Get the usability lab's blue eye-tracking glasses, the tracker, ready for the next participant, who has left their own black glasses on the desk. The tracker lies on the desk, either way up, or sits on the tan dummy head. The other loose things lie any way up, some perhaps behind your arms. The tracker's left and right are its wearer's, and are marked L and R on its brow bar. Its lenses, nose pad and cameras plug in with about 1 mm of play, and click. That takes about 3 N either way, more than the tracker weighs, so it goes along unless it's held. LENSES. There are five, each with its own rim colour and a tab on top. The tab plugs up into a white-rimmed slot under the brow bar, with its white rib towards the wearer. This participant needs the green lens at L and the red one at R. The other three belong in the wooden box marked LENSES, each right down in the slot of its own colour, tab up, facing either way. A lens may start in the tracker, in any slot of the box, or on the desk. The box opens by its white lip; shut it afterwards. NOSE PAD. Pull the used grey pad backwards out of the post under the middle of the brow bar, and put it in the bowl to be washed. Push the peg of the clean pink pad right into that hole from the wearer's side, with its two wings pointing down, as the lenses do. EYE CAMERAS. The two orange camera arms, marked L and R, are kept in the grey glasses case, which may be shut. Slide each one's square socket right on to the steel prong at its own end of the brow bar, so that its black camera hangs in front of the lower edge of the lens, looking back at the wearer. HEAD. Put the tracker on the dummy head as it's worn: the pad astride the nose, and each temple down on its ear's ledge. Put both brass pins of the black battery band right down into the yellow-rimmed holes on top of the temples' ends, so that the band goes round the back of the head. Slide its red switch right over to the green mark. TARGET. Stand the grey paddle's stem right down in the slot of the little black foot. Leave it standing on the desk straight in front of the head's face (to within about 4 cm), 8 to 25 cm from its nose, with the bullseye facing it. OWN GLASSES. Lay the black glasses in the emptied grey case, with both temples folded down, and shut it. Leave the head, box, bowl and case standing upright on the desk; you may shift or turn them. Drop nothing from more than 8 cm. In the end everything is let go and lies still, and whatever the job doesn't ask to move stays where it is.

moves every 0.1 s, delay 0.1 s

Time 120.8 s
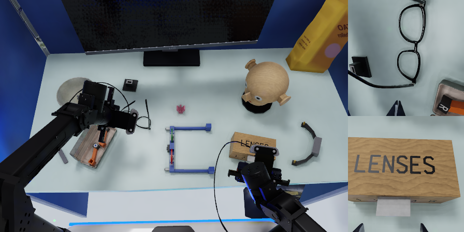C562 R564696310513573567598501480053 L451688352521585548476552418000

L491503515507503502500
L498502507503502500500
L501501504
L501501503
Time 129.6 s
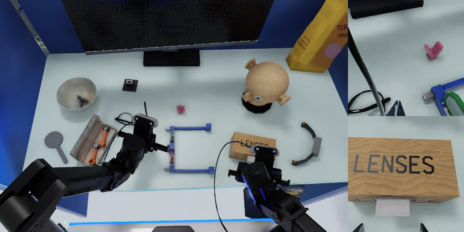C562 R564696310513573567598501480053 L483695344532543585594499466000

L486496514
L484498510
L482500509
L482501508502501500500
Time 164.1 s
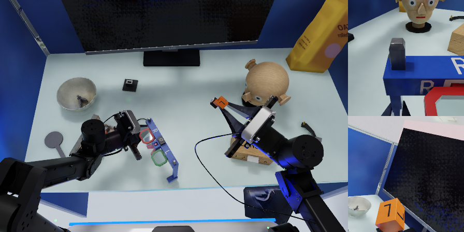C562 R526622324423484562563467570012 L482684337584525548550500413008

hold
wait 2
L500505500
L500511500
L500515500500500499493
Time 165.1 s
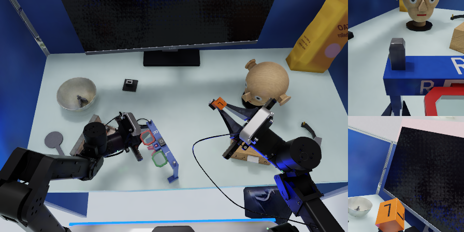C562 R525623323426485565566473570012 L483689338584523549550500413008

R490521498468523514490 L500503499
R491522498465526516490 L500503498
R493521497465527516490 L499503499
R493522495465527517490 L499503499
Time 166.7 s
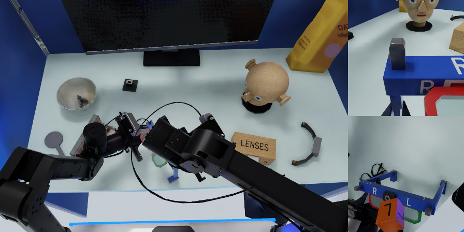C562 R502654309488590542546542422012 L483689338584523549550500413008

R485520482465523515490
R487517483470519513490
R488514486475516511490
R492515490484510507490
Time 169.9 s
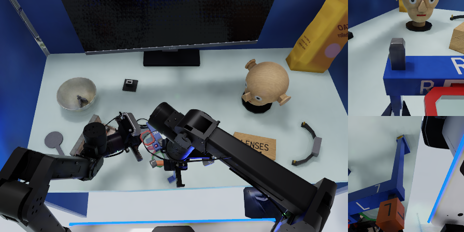C562 R495670303474597500509502400012 L483689338584523548550500413008

R500505501
R500506502500501498490
R501507501
R502508501
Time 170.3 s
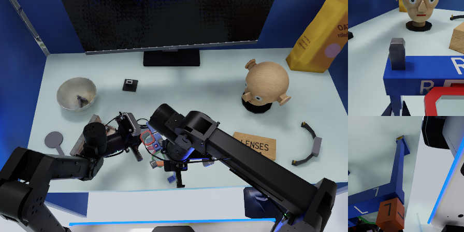C562 R495671303474597500509502400012 L483689338584523548550500413008

R502508501500501498490
R503506501
R503507501500501497490
R503507501499501497490
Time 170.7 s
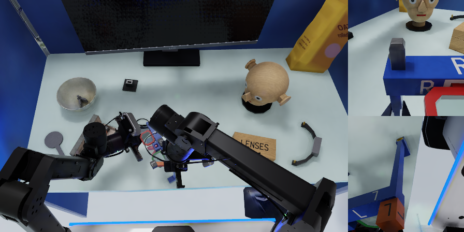C562 R495672303474597500509502400012 L483689338584523548550500413008

R503507501499501497490
R503507501499501497490
R503507500499501497490
R503507500499501497490
R503506501500501497490
R503507501500501497490
R503507501500501497490
R503506501500500497490
R503506501500500497490
R501503500500500498490
R500500499500500500490
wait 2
R500501499500500500514
R500501499500500500508
R500501500500500500505
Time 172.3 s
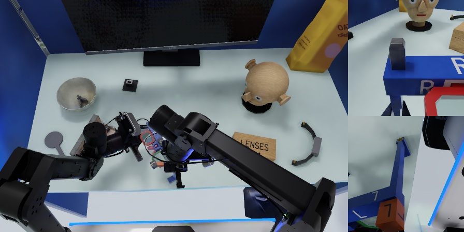C562 R496672303474597500509502400017 L483689338584523548550500413008

hold
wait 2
R503485501
R507472501500500502500
R505476507501497516500
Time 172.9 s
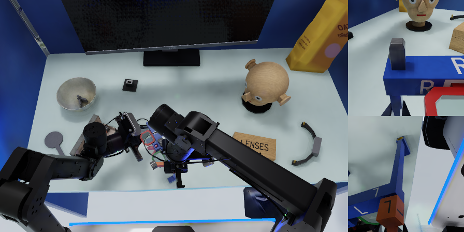C562 R496669303474596501508503400020 L483689338584523548550500413008

R502487511502494528500
R493493517506490539509
R486495518510487544509
R485495518515484544505
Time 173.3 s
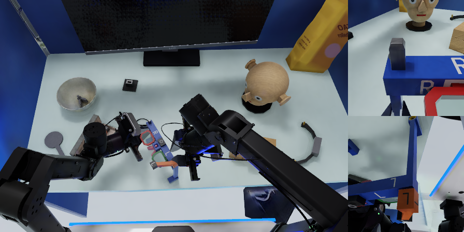C562 R498666307442582500511509401025 L483689338584523548550500413008

R487493518521483543500
R492491517529482538500
R497489516535482534500
R502490514541484529500
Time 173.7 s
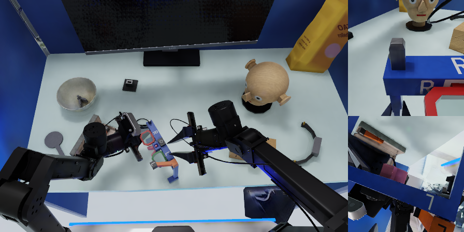C562 R496668313410544501518538409028 L483689338584523548550500413008

R506494511545486524500
R508498506547489520500
R510501502549490517500
R510507495548492514500
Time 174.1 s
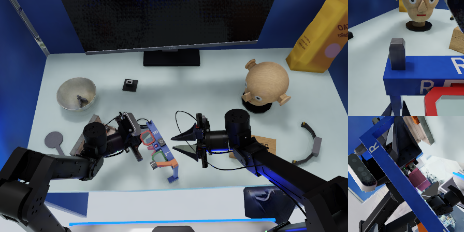C562 R499670317401517502512581443028 L483689338584523548550500413008

R509512489548494513500
R506513485539496510500
R505510485531498508500
R502503491519499505500
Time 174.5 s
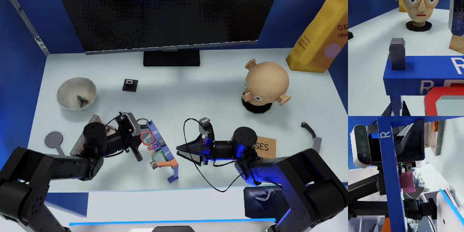C562 R502677313400503500503599487028 L483689338584523548550500413008

R500498495511499503500
R500496498506499502500
R500499499503499501500
hold
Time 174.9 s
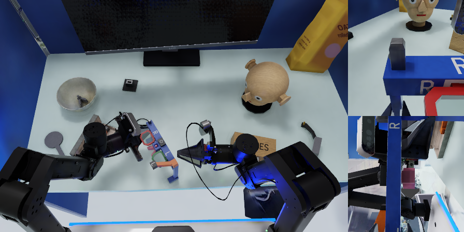C562 R502677312400499500499600499028 L483689338584523548550500413008

hold
hold
hold
hold
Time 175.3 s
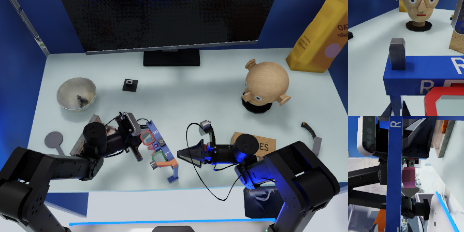C562 R502677312400499499499600500028 L483689338584523548550500413008

R491499500
R481498501501500501500
R479499501
R482500503
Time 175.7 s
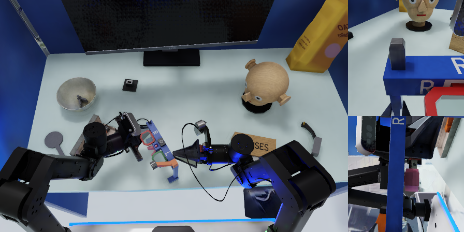C562 R498677311400498497498600502028 L483689338584523548550500413008

R490500503
R496501502
R499501502
R499501501
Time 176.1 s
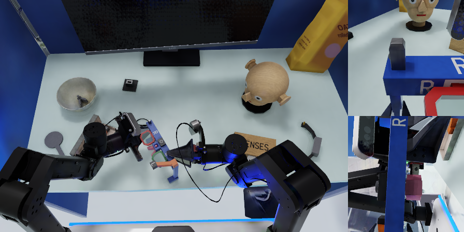C562 R494676311400498498498600502028 L483689338584523548550500413008

R500501501499501499472
R500501501499501499472
R500500501500501500485
R500499501501501500485
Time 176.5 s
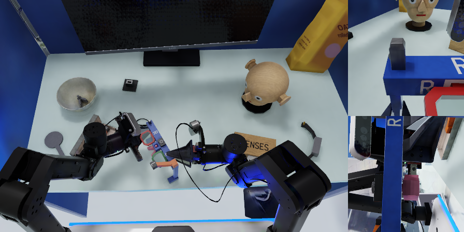C562 R494677311400499498499600500016 L483689338584523548550500413008

R500499501501501500485
L500500500501500499514
L500500500501500499513
L501497501501500499509
L503486504506500498500
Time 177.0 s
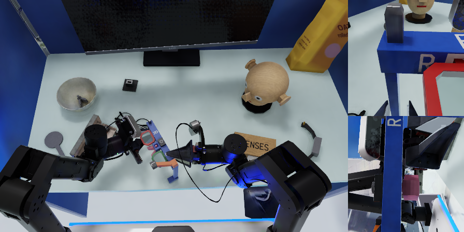C562 R494677311400499499499600500016 L482693336584527548551496414019

L502487504505501498500
L501491503504500498500
R500501500 L502494500
R500502500 L501497499
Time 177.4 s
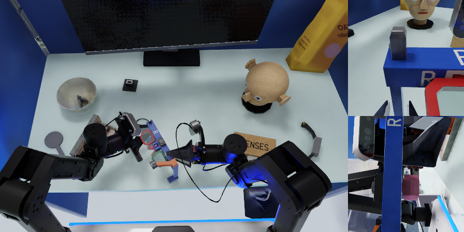C562 R494677312400499499499600501016 L482690338584524549551500414019

L488497492
L477494486
L471495484500505504500
L472498485501510507500
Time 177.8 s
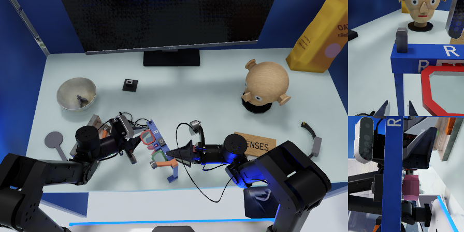C562 R494677312400499499499600501016 L477687335584522550551500414019

L478507489502522515500
L484512494503532521500
L485516493503538524500
L484520487502539525500
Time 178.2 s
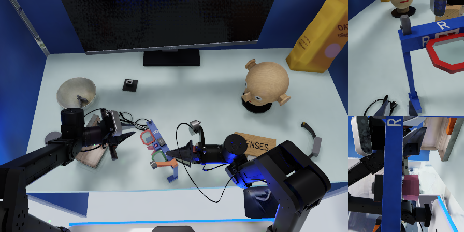C562 R494677312400498499498600502016 L468686336588538528524514404019

L484519484502540525500
L482516485503541526500
L480515487503541526500
L480513487502541526500
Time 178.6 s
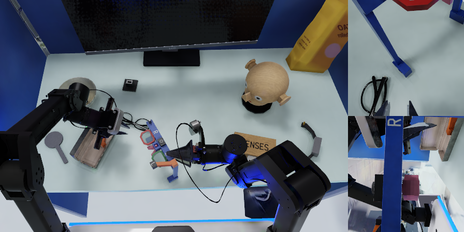C562 R494677312400498499498600502016 L461692337575565491472519406019

L479512489502540526500
L478511490502539526500
L477510492502539526500
L476510493501539527500
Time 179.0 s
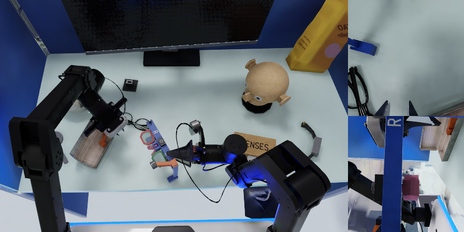C562 R494677312400498499498600502016 L453696337539586468426509434019

L475509494501539527500
L475508495501539527500
L475507497502537526500
L476506499502536526500
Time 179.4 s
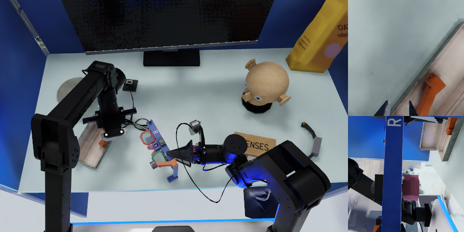C562 R494677312400498499498600502016 L446700338492594466404483476019

L480505500501529521500
L484501501501522516500
L489498499500512509500
L492496498499505505500
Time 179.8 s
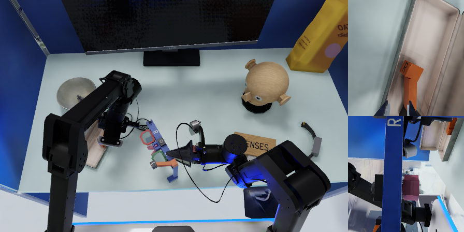C562 R494677312400498499498600502016 L441703340462590478408462507019

L495496497498502502500
L496496496498502502500
L496496496498501502500
L496496495498501502500
